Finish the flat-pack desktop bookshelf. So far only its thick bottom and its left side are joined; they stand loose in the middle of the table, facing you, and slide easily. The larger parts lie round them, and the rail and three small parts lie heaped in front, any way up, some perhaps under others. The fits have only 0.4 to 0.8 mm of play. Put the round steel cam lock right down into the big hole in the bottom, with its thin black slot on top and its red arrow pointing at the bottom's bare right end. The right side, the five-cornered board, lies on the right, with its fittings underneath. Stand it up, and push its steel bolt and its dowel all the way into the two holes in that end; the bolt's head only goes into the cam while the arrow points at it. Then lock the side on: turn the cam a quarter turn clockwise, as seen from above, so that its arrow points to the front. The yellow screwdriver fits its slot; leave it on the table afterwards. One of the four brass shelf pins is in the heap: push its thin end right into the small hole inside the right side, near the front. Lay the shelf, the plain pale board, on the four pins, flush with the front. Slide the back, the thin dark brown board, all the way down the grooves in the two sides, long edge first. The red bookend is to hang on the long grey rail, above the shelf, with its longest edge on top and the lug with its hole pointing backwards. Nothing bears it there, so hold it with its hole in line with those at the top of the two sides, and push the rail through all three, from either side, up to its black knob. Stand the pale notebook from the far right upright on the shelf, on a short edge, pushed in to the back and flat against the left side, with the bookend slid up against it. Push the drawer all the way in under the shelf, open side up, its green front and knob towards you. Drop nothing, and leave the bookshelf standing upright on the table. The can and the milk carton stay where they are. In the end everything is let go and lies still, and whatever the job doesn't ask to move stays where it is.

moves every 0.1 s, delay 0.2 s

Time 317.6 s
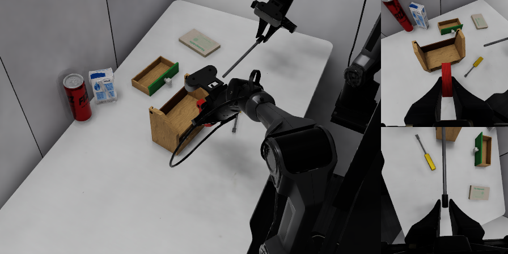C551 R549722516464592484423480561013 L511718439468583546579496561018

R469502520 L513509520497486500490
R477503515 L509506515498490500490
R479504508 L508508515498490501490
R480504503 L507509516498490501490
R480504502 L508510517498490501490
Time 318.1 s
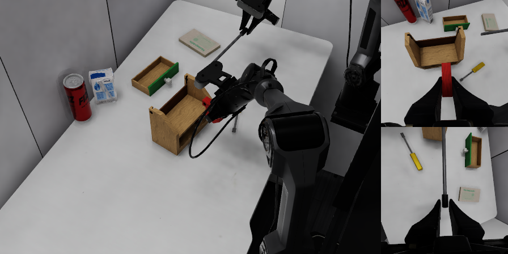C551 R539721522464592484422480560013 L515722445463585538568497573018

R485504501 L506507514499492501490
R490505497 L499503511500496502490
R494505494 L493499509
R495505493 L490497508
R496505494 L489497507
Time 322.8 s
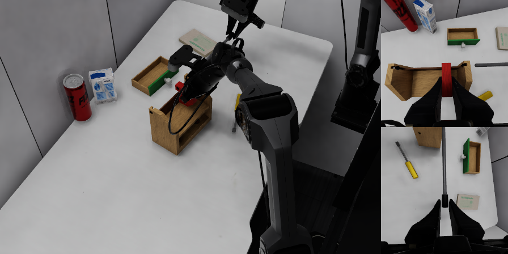C551 R530722518466592482422483560013 L498727465459586532561500580018

R497500496501500500490
R493499492
R493499492502500500490
R495499493
R497499496
R498499498
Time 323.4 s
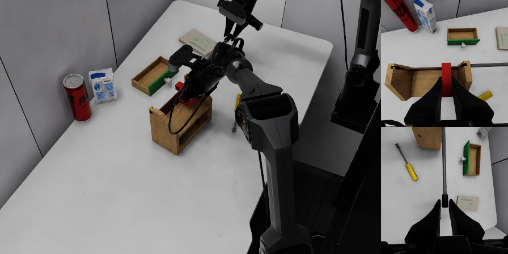C551 R528723516467593483421483559013 L498727465459586532561500580018

R499499498
R500498498
R500498499
R500497499
R500497499
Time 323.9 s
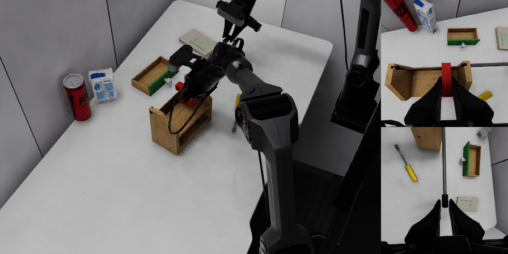C551 R527723515467593483421483559013 L498727465459586532561500580018

R500496499
R499496499499500501490
R500496499
R500496499
R500497499
R499500499498499502490
R498504499497499503490
R498505499497499502490
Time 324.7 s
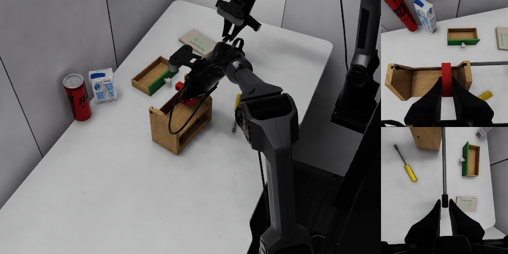C551 R527722515466593484422482559013 L498727465459586532561500580018

R499508497496499502490
R500511497495500502490
R500509497496500502490
R500507497
R500505497
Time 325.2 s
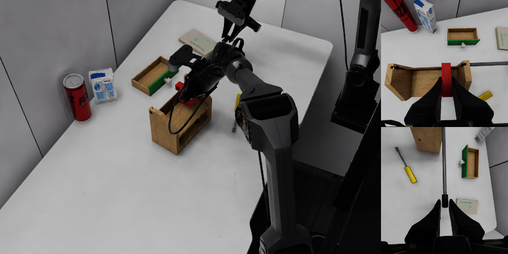C551 R527723515463591480421482559013 L498727465459586532561500580018

R500504498
R500504498
R500504498
R500503498
R500502499
hold
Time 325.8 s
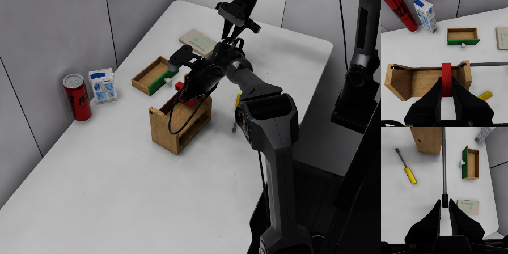C551 R526724515463590478422482560013 L498727465459586532561500580018

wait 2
R498501496 L499499501
R495501493 L498499502
R495501494 L498499501
R495501493 L499501501
R495501493 L499502500
R494501493 L499503500
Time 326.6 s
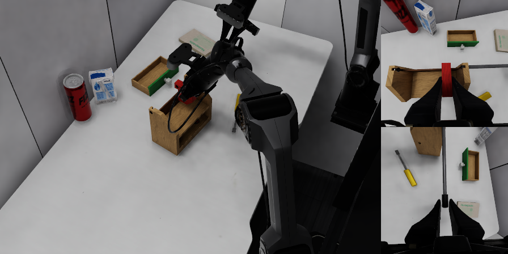C551 R525725513462590478422482559013 L497725466459585533560498580018

R494501493 L499504499
R494501494500499499490 L499505499
R494500494 L499505499
R496500496 L499505498
R498500498 L499505498
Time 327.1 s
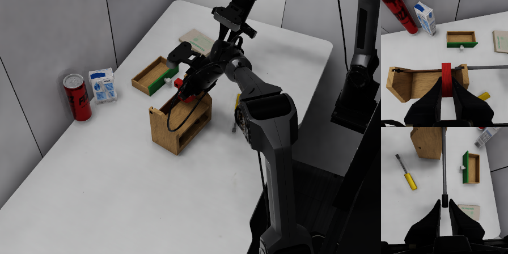C551 R523725510463590477421482559014 L497725466459585533560498580018

L500505499
L500503499
L500502499
hold
hold
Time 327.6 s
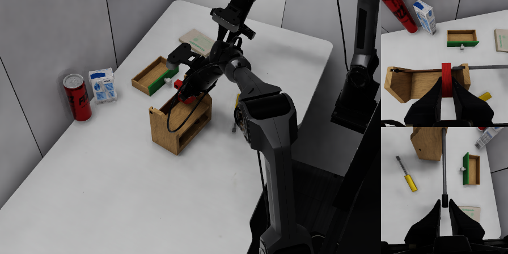C551 R522725509463590477421483559014 L497726466459585532561499580018

hold
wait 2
R499501500
R498501498 L501500500
R498501497
R498501496 L502500500
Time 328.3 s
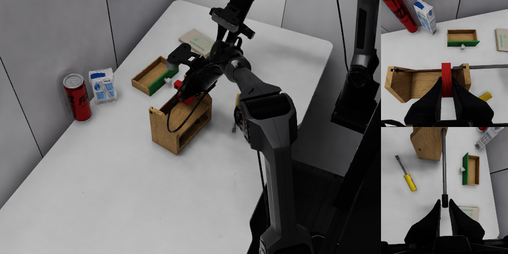C551 R522725509463590478421482559014 L497726466459585532560499580018

R498501497 L502501500
R498501498 L502502500
R499501499 L501503500
R499501499 L501504500
L502504500
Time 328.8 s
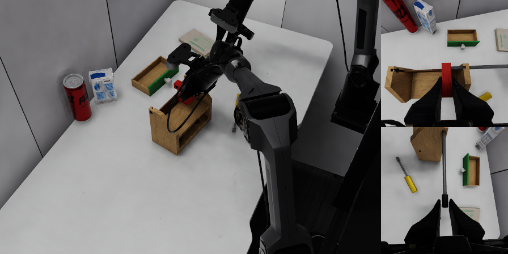C551 R521725508463590477421483559014 L497726465459586532560499580018

L501505500
R499501499 L501505501
L501506501
R499500499 L502503500
R499500499 L503499500
R499500499 L502499501
R499500499 L500498502
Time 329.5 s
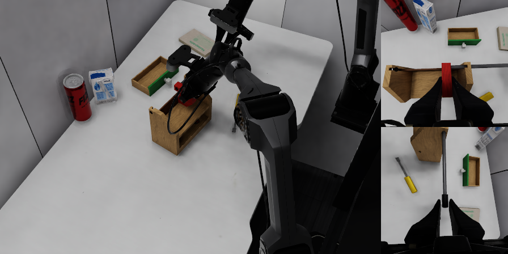C551 R521725508463590478421483559014 L497727465459586531560500580018

L499498502
R499500499 L499498503
L500498503
R499500499 L502498503
L502498502
L502498502
L502499502
L502499502
L502498502
L502499502
L502499502
L502499502
L502499502
L502499502
L502499502
L502499502
L501499501
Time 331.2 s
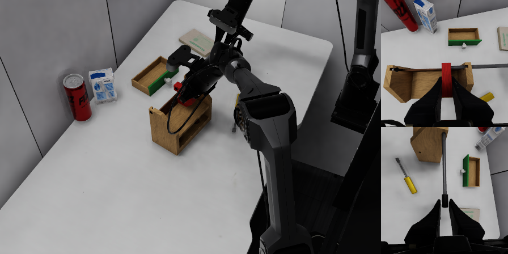C551 R520725507463590478421483559014 L497727465459586531560500580018

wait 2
R499500499
R498500497
R497500495
R497500495
R498500497
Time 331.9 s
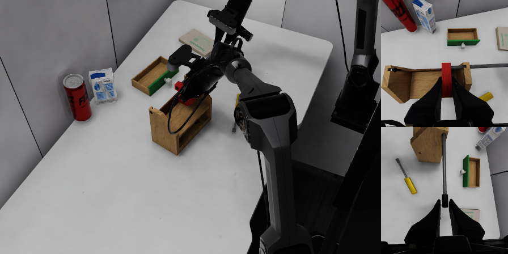C551 R520725506463590477421483559014 L497727466459586532561500579018

hold
hold
hold
L499499500501500500514
L500499500501500500508
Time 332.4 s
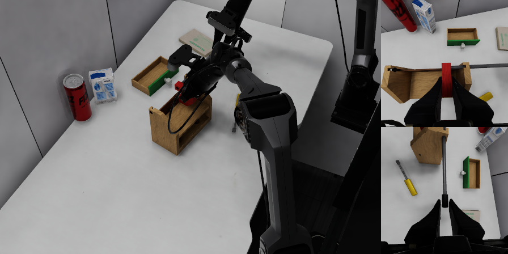C551 R519725506463590477421483559014 L497727466459586532561500579018

hold
L499502498
L499503498
L499502498
L498501499
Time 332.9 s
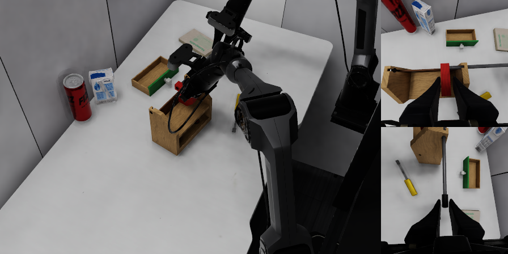C551 R519725506463590478421483559014 L498727466459585533561499579026

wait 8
L497499501
L495498503499500500500
L493497505
R501500501 L494499505
L497504501497500499500
L500506499497500498500
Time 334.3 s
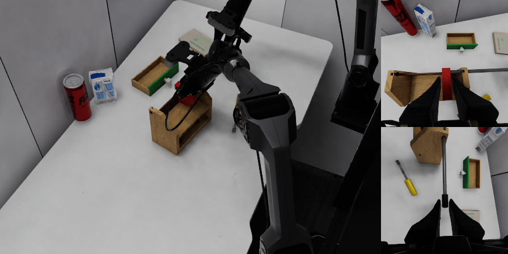C551 R519725506463590478421483559014 L495724468458584534561498579026

R500500499 L501507498497500498500
R498500497 L502506498497499498500
R497500495 L502506498497499498500
R495500493 L502506498
R496500494 L502505499
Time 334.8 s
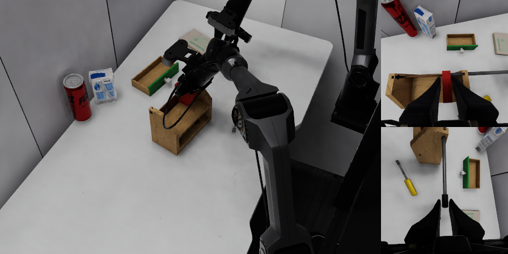C551 R519725505463590478421483559014 L494725468458585533561499579026

R496500493 L501504499
R495500492 L501503500
R495500493
R497500495
R498500497
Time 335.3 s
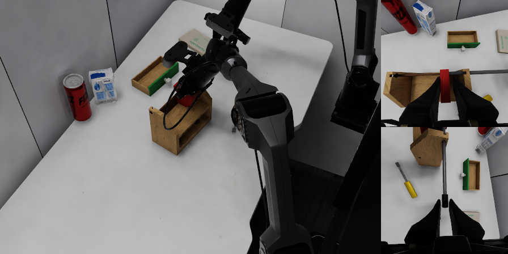C551 R518725503463590478421482559014 L495726467459586531561500580026

R499500498
R499500498
R499500498
R499500498
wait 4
R497500496499500501490
R495501492
R493501490 L500499500
R492501488
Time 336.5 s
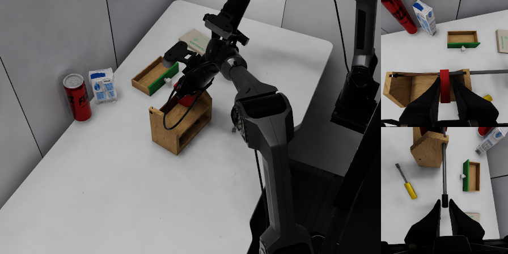C551 R517725502463590478421482559014 L495726467459586531560500580026

R492501488
R492501489 L499499500
R492500490499500501490
R493500491
R494500493
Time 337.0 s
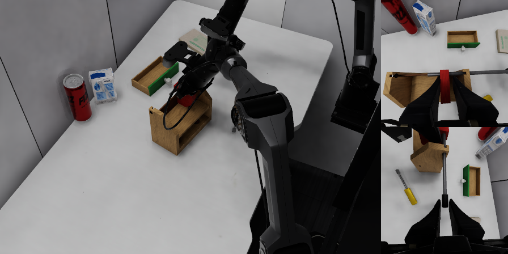C551 R513725497463590477421482559013 L495726467460586531561500580026

R495500493
R495500493499501500490
R494501493
R496501495
R498500498
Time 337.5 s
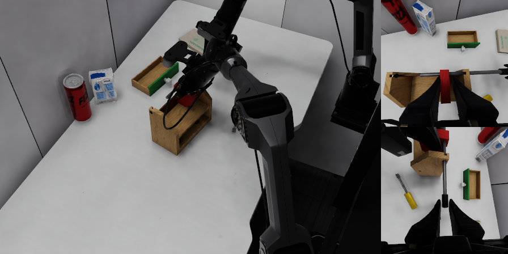C551 R511726494462590477421483559013 L495726467460586531561500580026

hold
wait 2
L512501491500500500504
L524501483
L534500478
L537497478
